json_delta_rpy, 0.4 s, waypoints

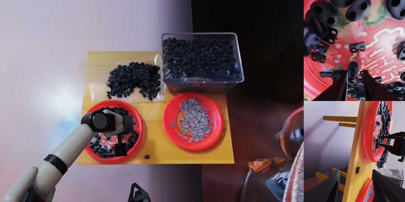R 304 -15 56, 78 33 -53, 49 20 85, 45. L 536 54 26, 19 3 -98, -12 99 1, 21. Camera 282 -76 980, 36 1 -93, 2 -100 -1

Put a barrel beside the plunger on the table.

{"right": {"position": {"x": 0.0, "y": 0.0, "z": -0.2}, "rotation": {"roll": -0.1, "pitch": -0.7, "yaw": -0.2}}, "left": {"position": {"x": -1.4, "y": -1.5, "z": -3.0}, "rotation": {"roll": -1.0, "pitch": 0.2, "yaw": -0.2}, "grip": 0.10}}
